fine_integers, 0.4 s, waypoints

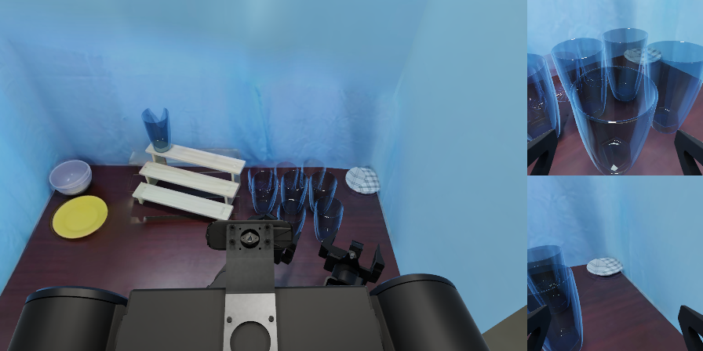R 329 -260 151, 89 -45 -5, -45 -89 0, 99. L 400 -87 110, 77 -60 -22, -61 -79 0, 93. Camera -114 -1 908, 66 -4 -75, -3 -100 2
32892,-26014,15093,20109,-4784,19182,9921,40011,-8652,10980,20664,-7071,16490,9340

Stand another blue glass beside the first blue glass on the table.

32862,-26041,15115,20088,-4764,19184,9954,38578,-7628,12525,20851,-7088,16348,9480
